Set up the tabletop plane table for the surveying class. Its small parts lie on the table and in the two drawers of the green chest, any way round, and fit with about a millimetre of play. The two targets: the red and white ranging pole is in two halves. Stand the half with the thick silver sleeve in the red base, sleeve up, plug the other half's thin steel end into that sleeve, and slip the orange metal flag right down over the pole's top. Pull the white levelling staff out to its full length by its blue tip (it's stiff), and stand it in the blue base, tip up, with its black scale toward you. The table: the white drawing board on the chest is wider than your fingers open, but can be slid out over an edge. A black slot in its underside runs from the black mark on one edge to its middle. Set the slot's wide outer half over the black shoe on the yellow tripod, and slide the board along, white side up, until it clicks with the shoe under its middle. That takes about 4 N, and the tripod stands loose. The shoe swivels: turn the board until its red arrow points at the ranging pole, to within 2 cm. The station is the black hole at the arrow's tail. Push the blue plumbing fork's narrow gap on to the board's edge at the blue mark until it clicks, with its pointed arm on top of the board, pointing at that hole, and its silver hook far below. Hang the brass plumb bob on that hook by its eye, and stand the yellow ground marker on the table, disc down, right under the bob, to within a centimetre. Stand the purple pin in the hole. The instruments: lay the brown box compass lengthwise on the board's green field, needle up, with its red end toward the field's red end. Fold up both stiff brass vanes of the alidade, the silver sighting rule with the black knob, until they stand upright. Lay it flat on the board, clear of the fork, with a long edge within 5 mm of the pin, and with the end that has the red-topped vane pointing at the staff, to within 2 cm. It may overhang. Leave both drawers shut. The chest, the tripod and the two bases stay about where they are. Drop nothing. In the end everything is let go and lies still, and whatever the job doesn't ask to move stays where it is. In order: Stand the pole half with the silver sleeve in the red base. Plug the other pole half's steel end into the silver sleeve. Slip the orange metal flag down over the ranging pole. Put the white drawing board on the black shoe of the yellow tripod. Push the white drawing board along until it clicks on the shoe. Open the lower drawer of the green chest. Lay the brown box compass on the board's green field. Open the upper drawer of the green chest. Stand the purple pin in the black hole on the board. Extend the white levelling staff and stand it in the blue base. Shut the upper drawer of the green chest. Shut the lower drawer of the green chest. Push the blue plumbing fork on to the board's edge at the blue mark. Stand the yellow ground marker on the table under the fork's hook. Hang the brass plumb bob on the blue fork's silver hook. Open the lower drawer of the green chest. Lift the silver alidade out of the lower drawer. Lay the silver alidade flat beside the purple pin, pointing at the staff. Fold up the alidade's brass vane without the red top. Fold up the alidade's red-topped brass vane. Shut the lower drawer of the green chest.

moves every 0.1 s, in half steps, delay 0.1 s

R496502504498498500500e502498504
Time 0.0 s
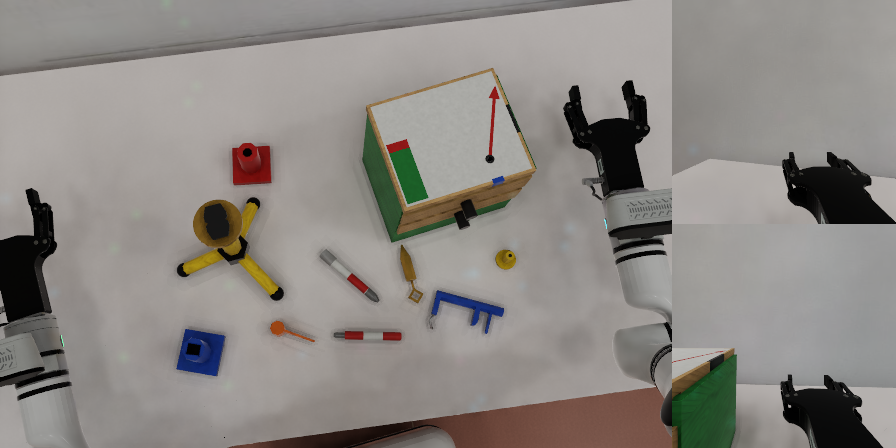C575 R587702354491504600600497509062e585652251 L403695313468496595595499532063e440649216

R487506511494492499500e509492513
R471512523490486501500e515484526
R464512535486480501500e519478534
R456518538480474498500e524466545
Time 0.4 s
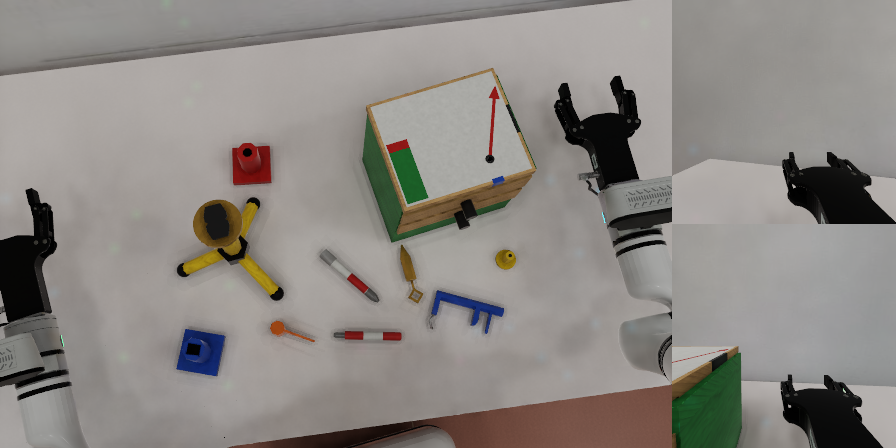C575 R582705358482511598598499518062e588648256 L403695313468496595595499532063e440649216

R454518537474470495500e532452558
R458512536473470493500e537434570
R466500535471472491500e535424570
R475492528471474487500e533412568
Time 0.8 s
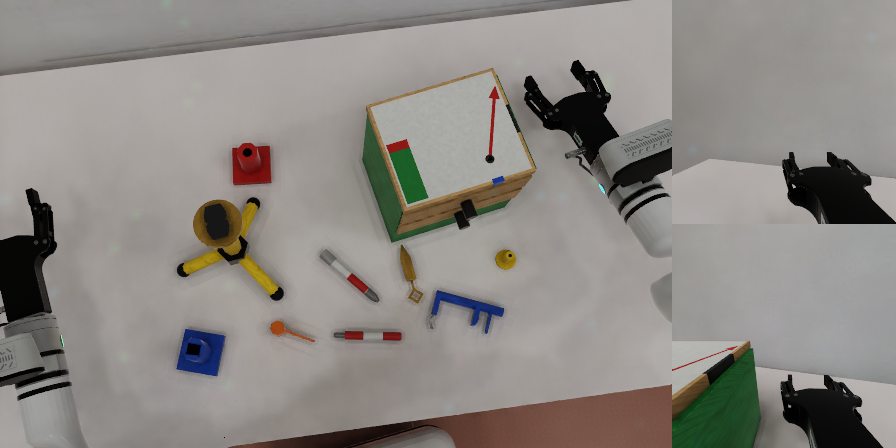C575 R572710364463532587592503538062e594637267 L403695313468496595595499532063e440649216

R486480521471476485500e528402563
R499470514472478481500e524392557
R507458509474482477500e521384548
R517444506478486478500e518380536
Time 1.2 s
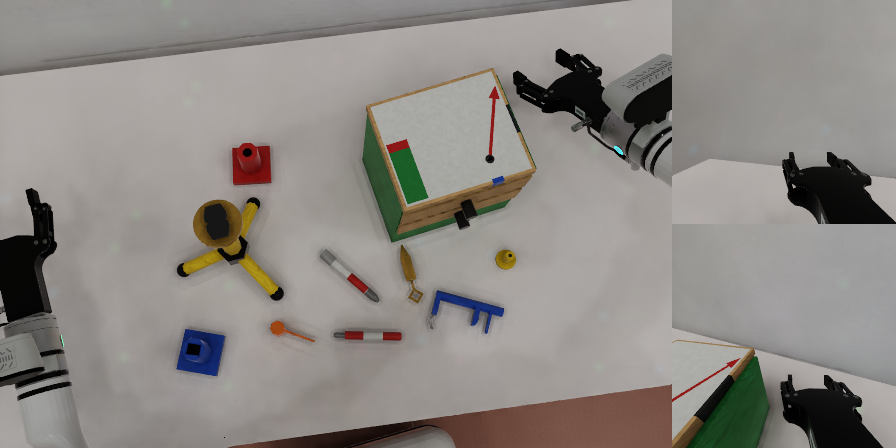C575 R569707365455555571585503552062e599617278 L403695313468496595595499532063e440649216

R524432500482488478500e514380524
R528426499486490476500e511384513
R529422495490494479500e510390501
R527420495496496479500e511398491
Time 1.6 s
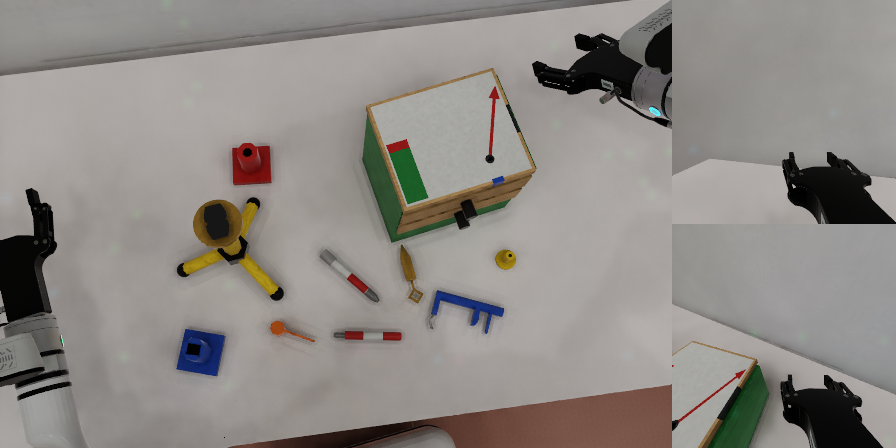C575 R574694363460570560582498558062e601595282 L403695313468496595595499532063e440649216

R524424496498498482500e510412485
R520430498499498486500e506426483
R516442498501498488500e506442483
R512458497503498492500e506458484
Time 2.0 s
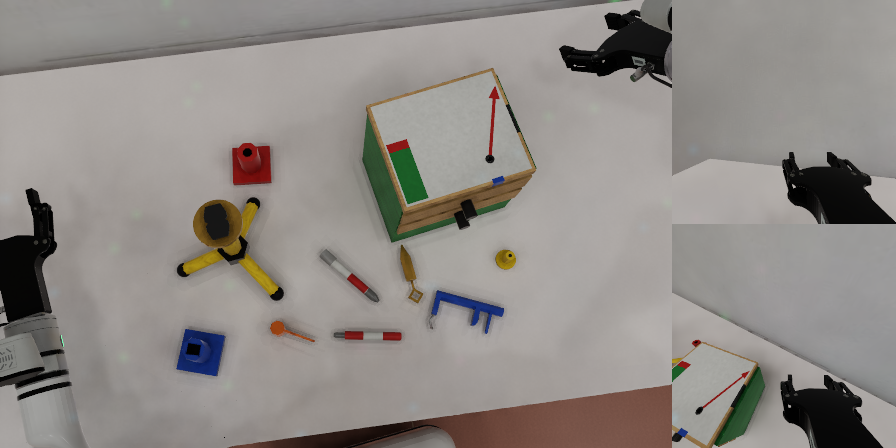C575 R578681361467575558580490559062e603580279 L403695313468496595595499532063e440649216

R506474499e503476490
R504488500e500490496
hold
hold
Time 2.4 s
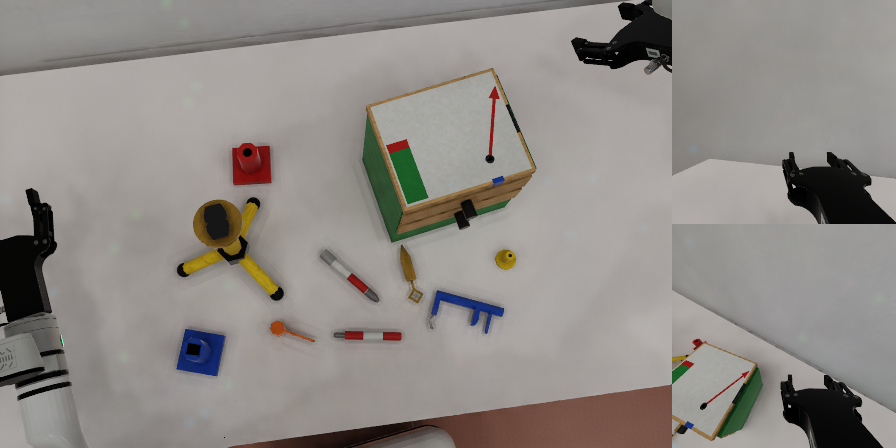C575 R578678361467574558580488559062e603576278 L403695313468496595595499532063e440649216

hold
hold
R486502476496500498463
R472504455494500495463
R461502446496500498476
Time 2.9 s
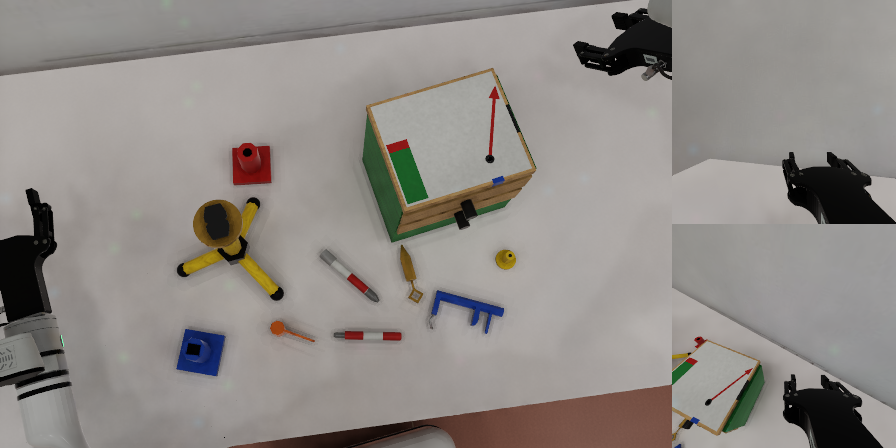C575 R576679356468576556579488560032e604574276 L403695313468496595595499532063e440649216

R464500444496500498493
R474506441492502495500
R474506443492502495500
R468504440494500495500
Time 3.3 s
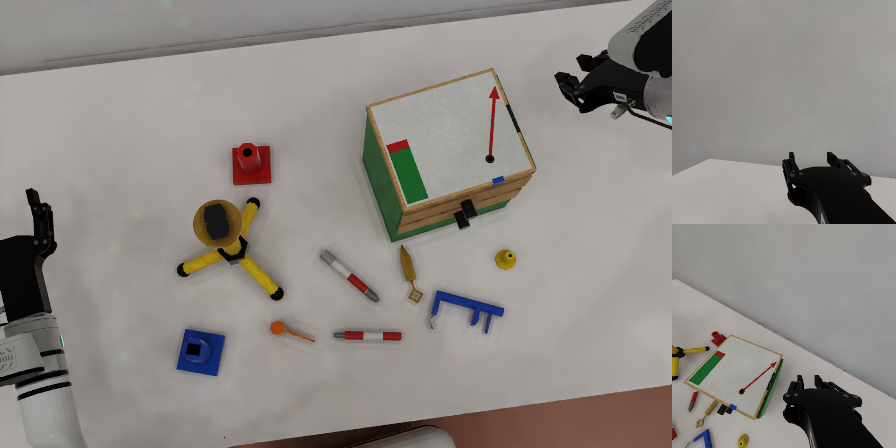C575 R567679345469579554578488562026e608571272 L403695313468496595595499532063e440649216

R474510439494502495500
R483516434491502493500
R485516432489500491500
R472506439493498493500
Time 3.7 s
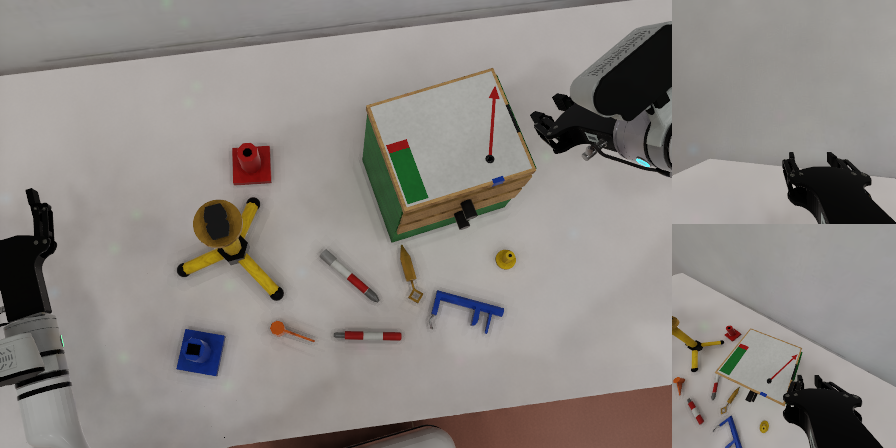C575 R561680332473583549578489562026e613573269 L403695313468496595595499532063e440649216

R464504442492498495500
R468510436491498493500
R464506440491496493500
R460506440491494493500
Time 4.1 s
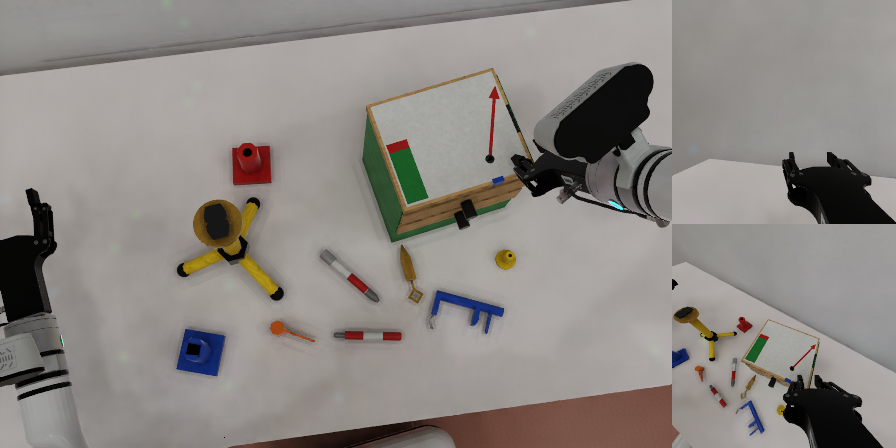C575 R554681320476586544576489564026e612573270 L403695313468496595595499532063e440649216

R460508438489496493500
R460510440487496493500
R458518443485494490500
R455526445483494488500
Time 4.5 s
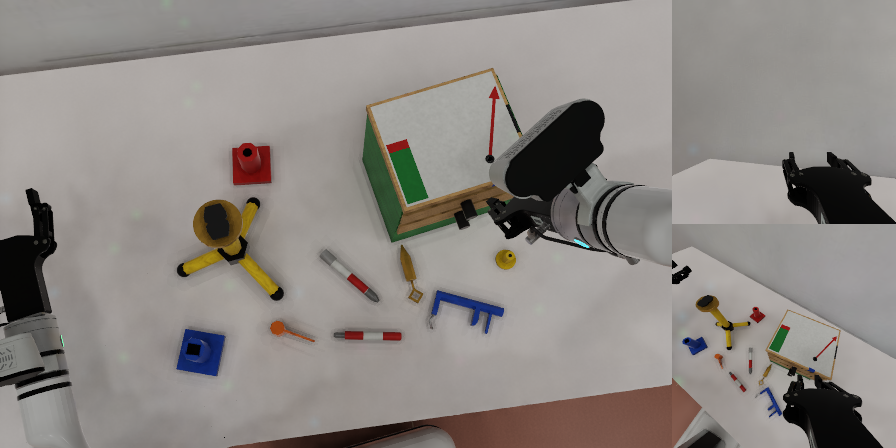C575 R547684308480591536574490566026e605574276 L403695313468496595595499532063e440649216

R457528447483494488500
R456536461483494488500
R455548471483494488500
R455548473483494490500
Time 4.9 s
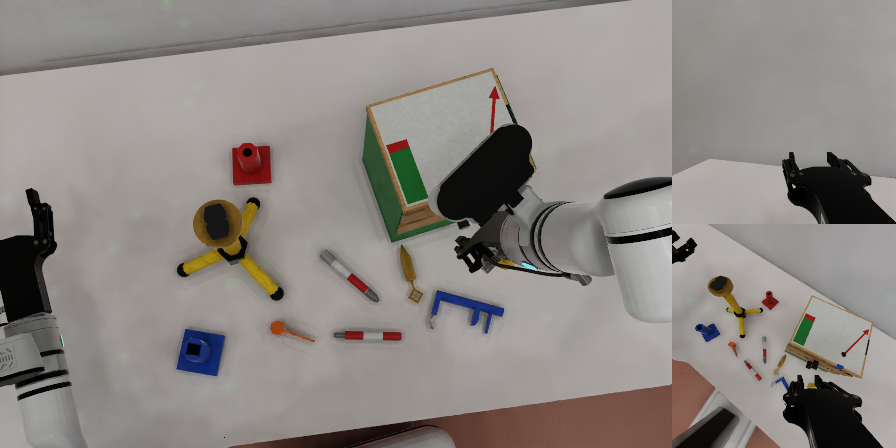C575 R538691300487596524571492570026e592578283 L403695313468496595595499532063e440649216

R454552477485494492500
R451556483487496493500
R453556483487496493500
R453554483487498493500
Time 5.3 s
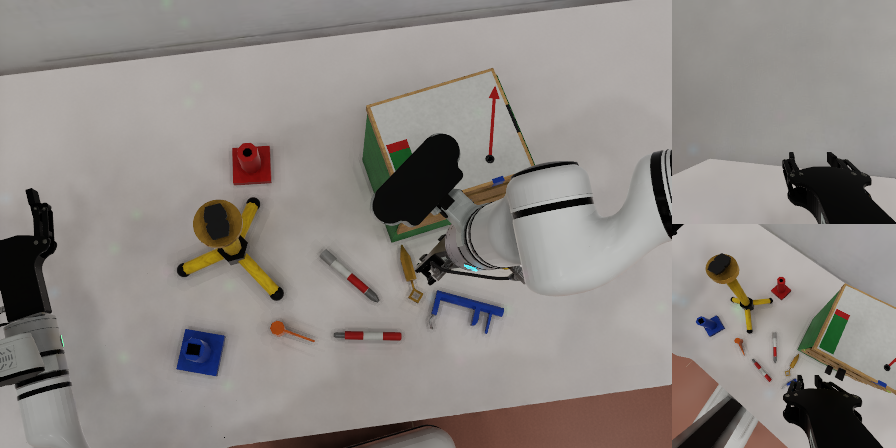C575 R529701297492599514568496573026e579586288 L403695313468496595595499532063e440649216

R453556485489498493500
R453556485490496495500
R455554485490498495500
R461548486490500495500
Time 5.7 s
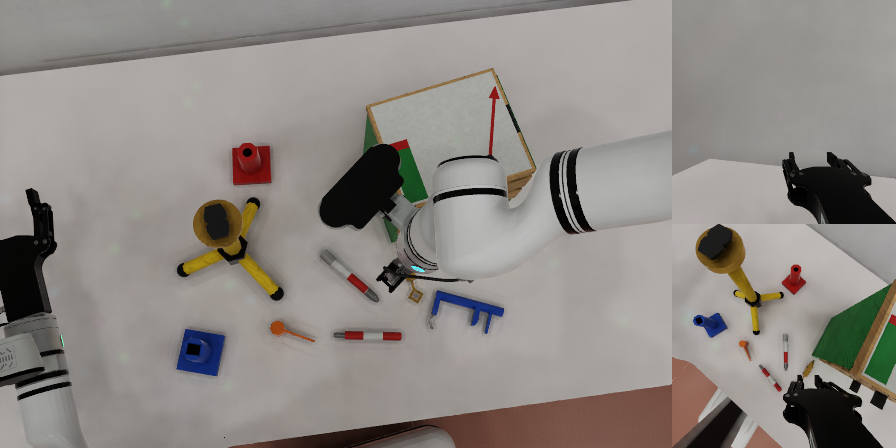C575 R520712296496600508567497574026e567596289 L403695313468496595595499532063e440649216

R463540486492498497500
R469532487494498497500
R481522490
R483518490
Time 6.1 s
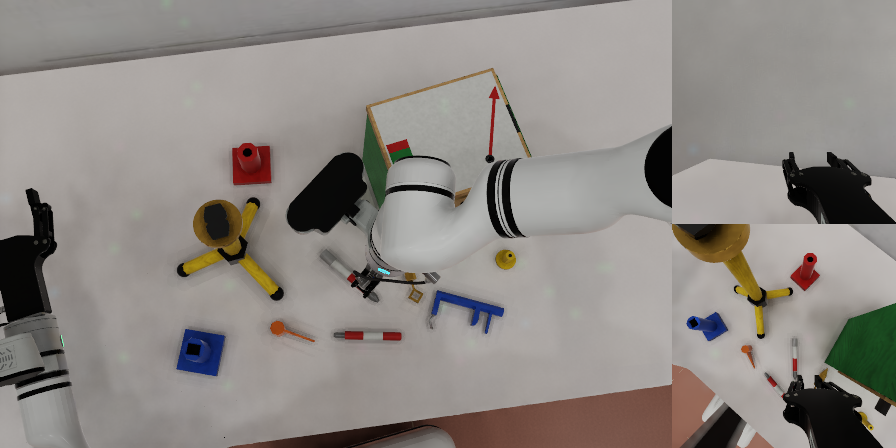C575 R514719295497600504566499575026e560603287 L403695313468496595595499532063e440649216

R485516492496500498500
R485516492
R486512495
R489512493
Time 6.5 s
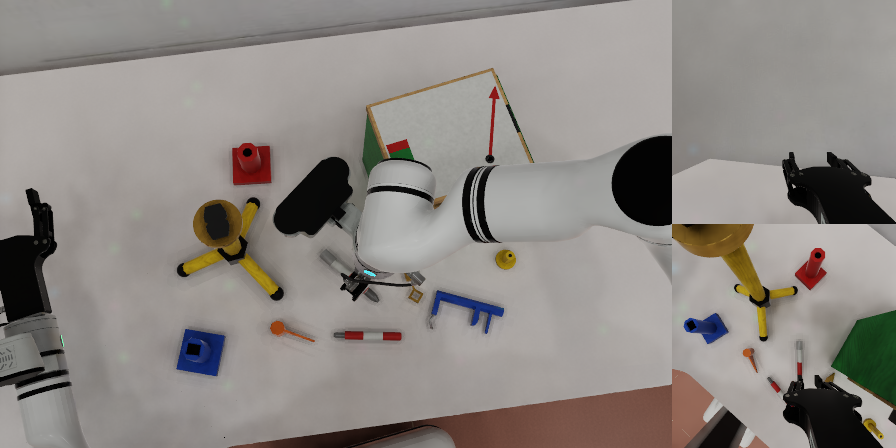C575 R512722295498600503566499575026e556607286 L403695313468496595595499532063e440649216

R488512495496500500500
R488512495
R493510493
R497504492
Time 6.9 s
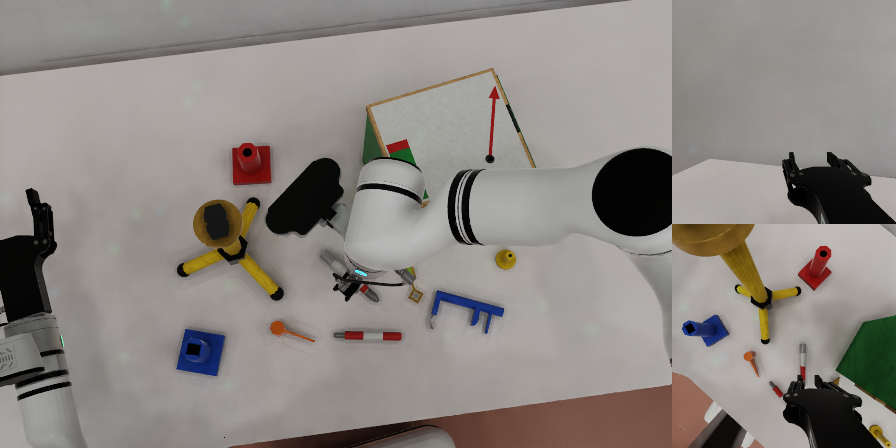C575 R510724294498600502566500575026e554609285 L403695313468496595595499532063e440649216

R498502496
hold
hold
R500500496
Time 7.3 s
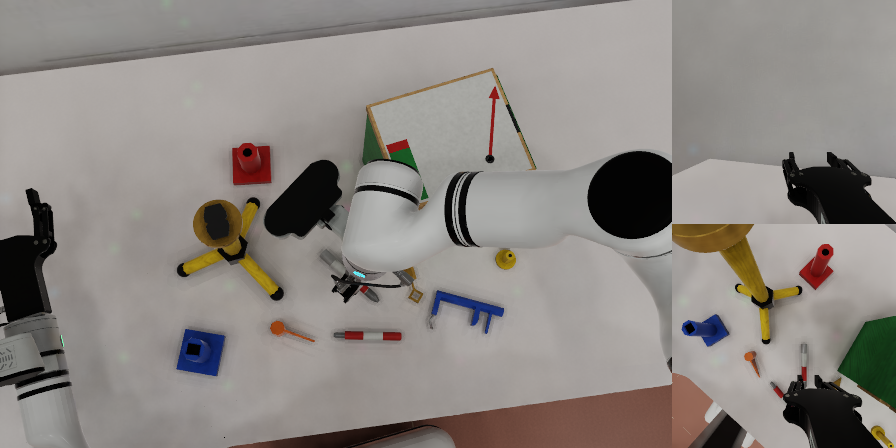C575 R510724294499600501566500575026e554609285 L403695313468496595595499532063e440649216

hold
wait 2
R500508498
R502518496
R502526498500498498500
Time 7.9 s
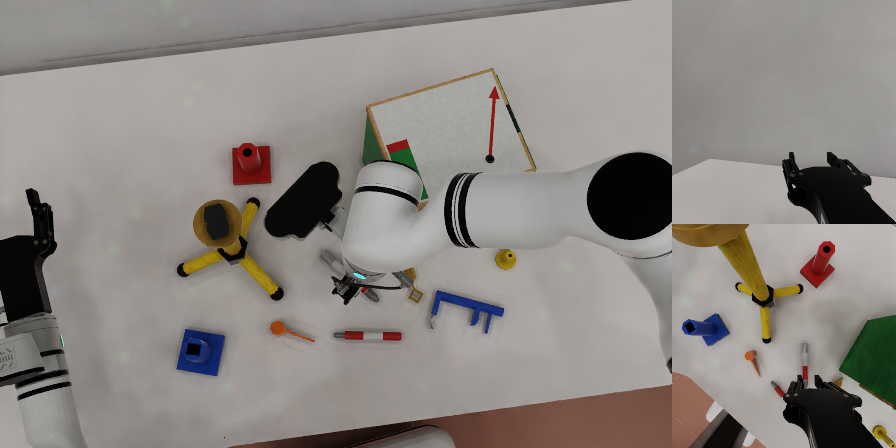C575 R510725293498600501567500575026e554610284 L403695313468496595595499532063e440649216

R504526500
R502522496
R502514498
R500512502
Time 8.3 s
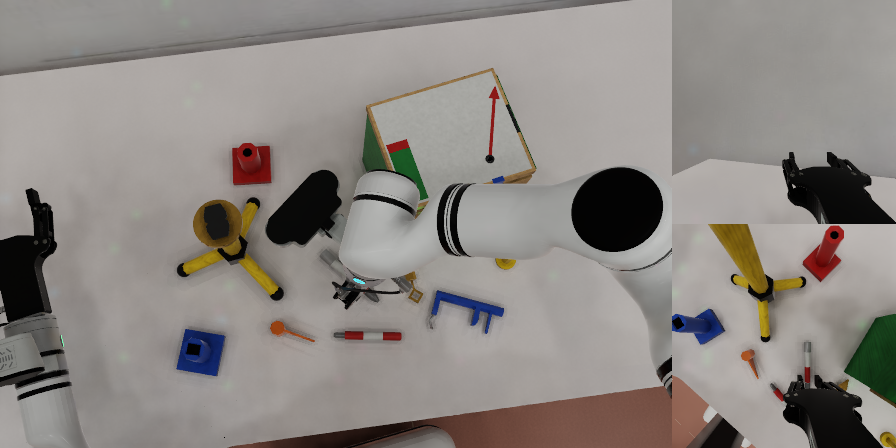C575 R510729293499600501566500575026e553613283 L403695313468496595595499532063e440649216

R502514504
R502516500
R502514500
R500514502
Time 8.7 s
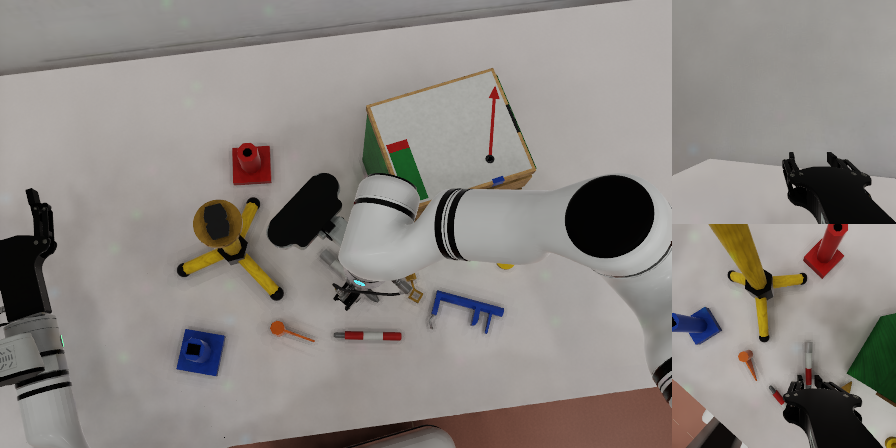C575 R510732293499600501566500575026e552615282 L403695313468496595595499532063e440649216

R500508504
R500504502
hold
hold
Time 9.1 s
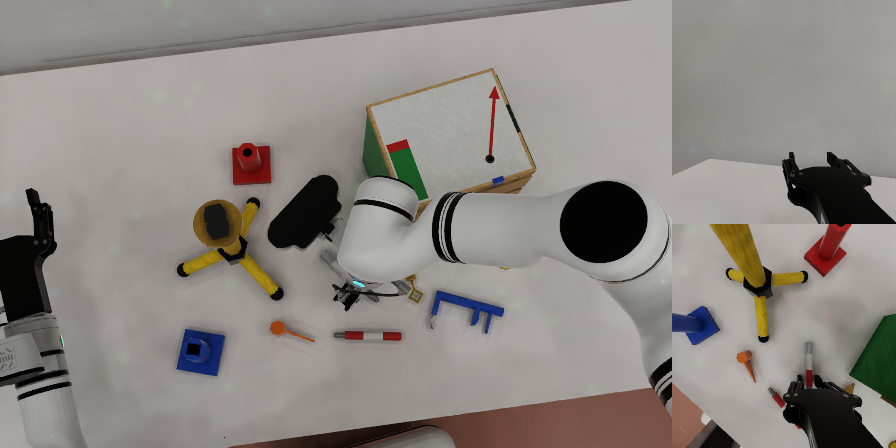C575 R510733293499600501566500575026e552616282 L403695313468496595595499532063e440649216

R502500502500500500474 L500500500500500500464
R502500502500500500474 L500500500500500500464
R502500502502500500486 L500500500500500500476
R500500502502500500490 L500500500500500500494
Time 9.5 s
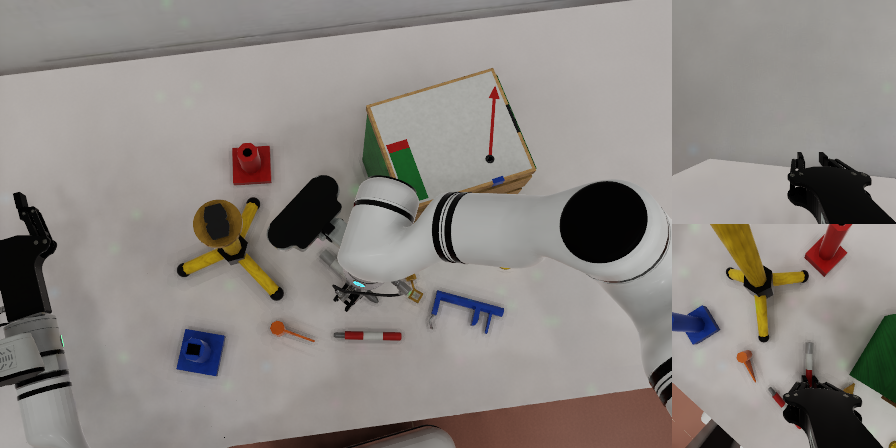C575 R510733293499600501566500575010e552616282 L403695313468496595595499532028e440649216

R500500502500498500490
R500500502500498500490
hold
R500490498 L511498495495506508500
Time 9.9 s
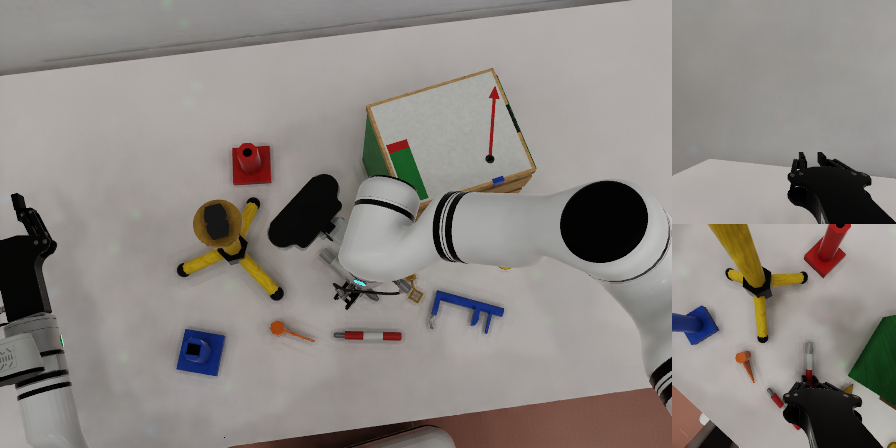C575 R510733294499600501566499575010e552615282 L403695313468496595595499532027e437648214

R500480498 L519496490491510513500
R494464499500498502490 L516492480486516519500
R486452497498494504490 L519492476483518524500
R469448489493486507490 L520490478485520525500
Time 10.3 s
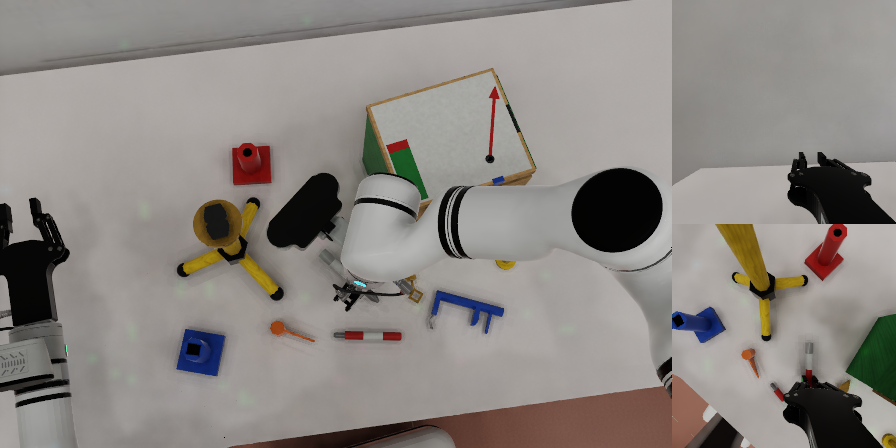C575 R509727292498600500564501577010e553612284 L411694310480501598597514520027e426644208

R456450481491480509490 L520492480486518523500
R462462482491484507490 L514494485490514517500e468480462
R464460482491482509490 L518496484490516517500e474482461
R458454480491478511490 L529502477488518523500
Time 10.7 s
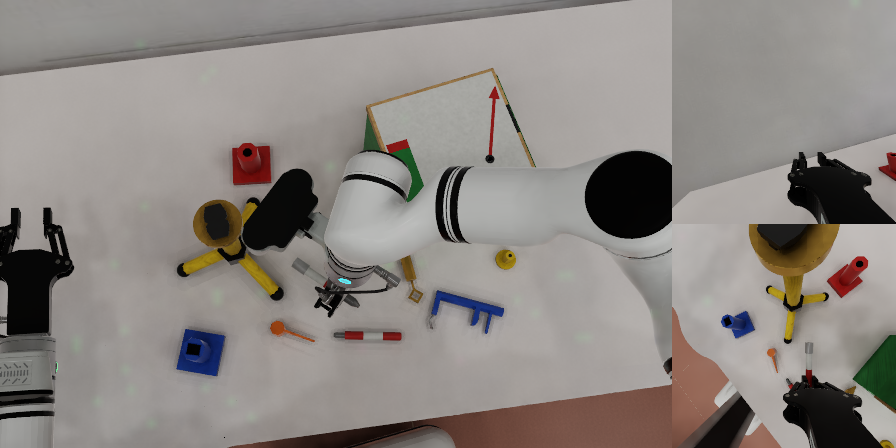C575 R501718288493599493552510585011e553608285 L415692307491507599595529506027e416638202

R465464486493486509490 L520498486490514515500
R469464487491484509490 L520496486492516517500
R461456484489476513490 L530494481489522525500
R454450481488474517490 L534494477489526527500
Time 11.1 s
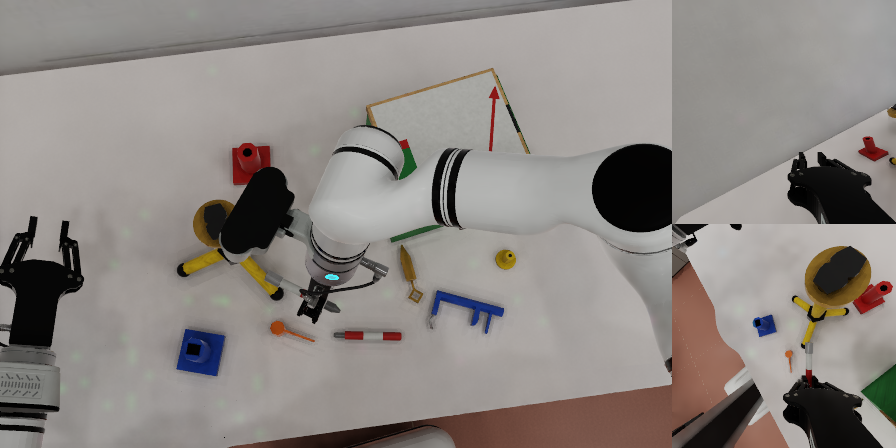C575 R493709284486598484537520591011e552607285 L422691304504513599590543491027e411633198

R462454482490474517490 L529494477491526527500e472464479
R467456485490476519490 L530494479493526527500e478468480
R469458489490476519490 L535498475493526527500
R474462495490476519490 L534496477493528525500
